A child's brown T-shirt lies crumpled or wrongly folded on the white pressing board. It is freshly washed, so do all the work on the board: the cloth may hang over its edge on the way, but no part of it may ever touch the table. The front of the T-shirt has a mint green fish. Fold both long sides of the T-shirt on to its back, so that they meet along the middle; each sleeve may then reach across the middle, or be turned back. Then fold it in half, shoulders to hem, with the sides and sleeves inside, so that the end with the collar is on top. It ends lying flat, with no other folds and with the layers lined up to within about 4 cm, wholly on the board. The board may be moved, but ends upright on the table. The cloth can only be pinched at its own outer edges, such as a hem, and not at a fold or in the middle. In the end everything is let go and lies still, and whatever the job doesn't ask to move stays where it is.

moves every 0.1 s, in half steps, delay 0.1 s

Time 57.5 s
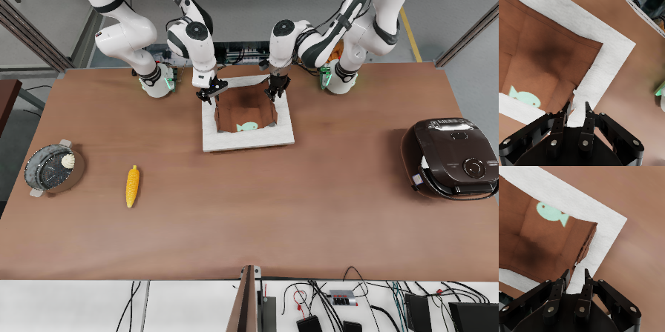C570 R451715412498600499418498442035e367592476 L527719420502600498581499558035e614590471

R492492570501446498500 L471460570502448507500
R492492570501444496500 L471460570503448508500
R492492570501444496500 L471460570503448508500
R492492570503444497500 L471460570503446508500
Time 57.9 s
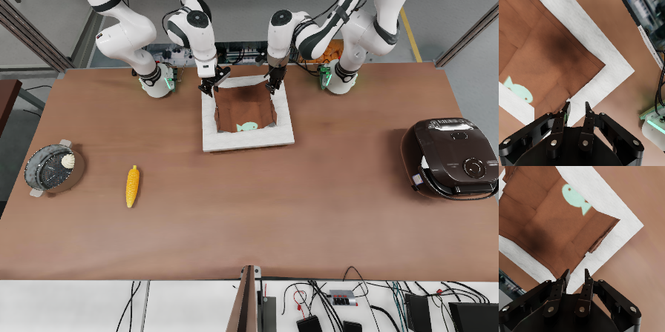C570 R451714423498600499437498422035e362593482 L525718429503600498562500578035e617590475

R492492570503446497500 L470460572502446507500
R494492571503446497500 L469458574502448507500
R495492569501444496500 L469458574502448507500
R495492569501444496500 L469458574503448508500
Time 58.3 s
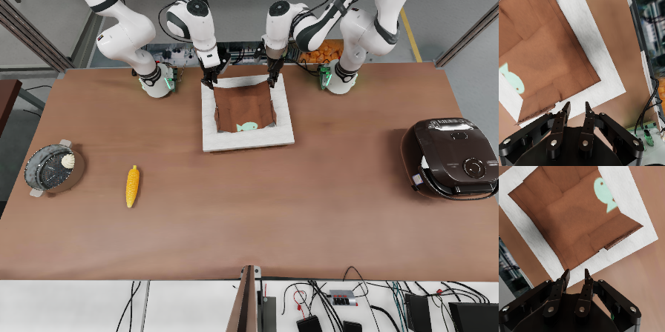C570 R450712435498600499464498407035e355594487 L524717440503600498535501594035e619590480

R494492564501448496500 L469458569503450508500
R493492557503454497500 L471460564503456508500
R494494547503460497500 L472462556503464508500
R497498531503472497500 L473464543503476508500
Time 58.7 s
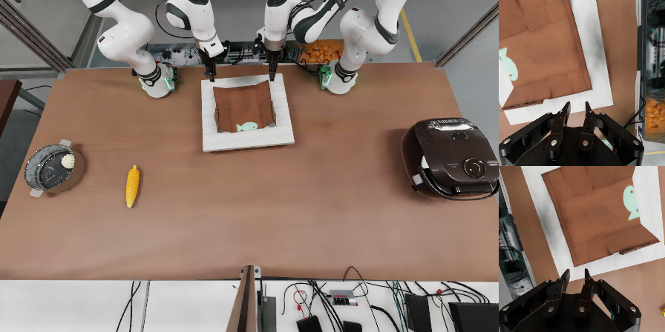C570 R449711444498600498489498401035e349595489 L523715449504600497510502599035e620591483

R497500525503478497500 L473464537503482508500
R498500523503480497500 L474464535505484508500
R498500523505480498500 L473464537505484508500
R499498525505480498500 L473464537505484508500
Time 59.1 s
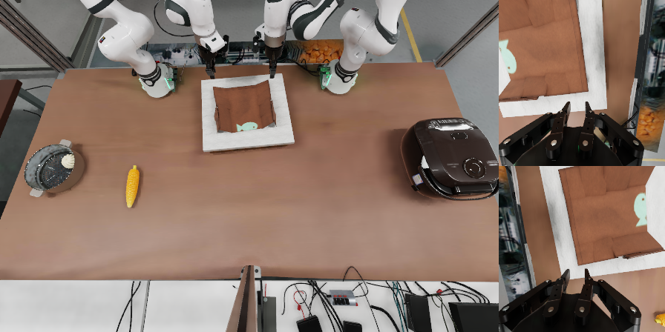C570 R449711448498600498500498400035e347596490 L522715452503600497499503600035e621591485

R499498525503482497500 L475464537503484508500
R499498525503482497500 L475464537503484508500
R498500521503484497500 L474464535503488508500
R499500514503488497500 L476464529506492507500
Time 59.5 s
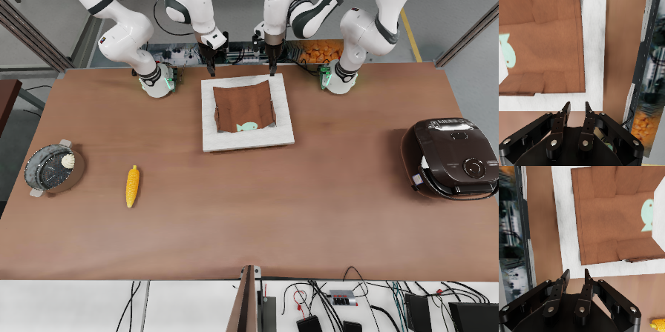C570 R449710451498600498508498400035e345596490 L522715455503600497491503600035e622591486

R499500508503492497500 L475466525506496507500
R498502506505494498500 L475466520506498507500
R499502504505496498500 L475466520505500508500
L473466520505500508500
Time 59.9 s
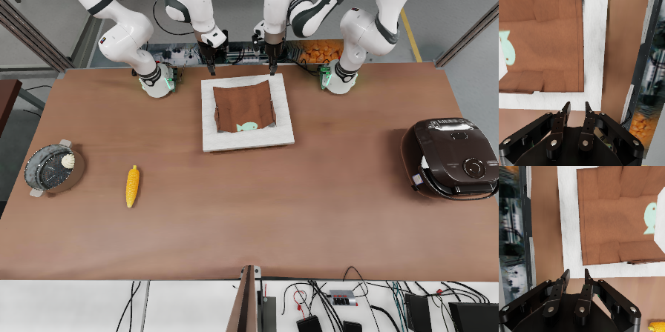C570 R449710452499600498511499401035e344596490 L522715456504600497488503599035e622591486

L473466520505500508500
L476468517504502506500
L483474511
L490484505
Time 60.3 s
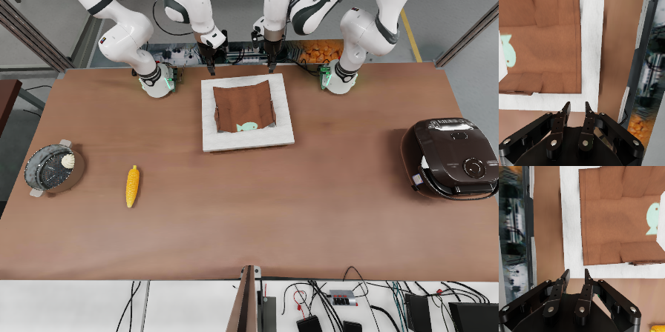C570 R449710452499600500512500401035e344596490 L520712458501600498487502599035e623592487

L496494500
hold
L501506498
L500506500
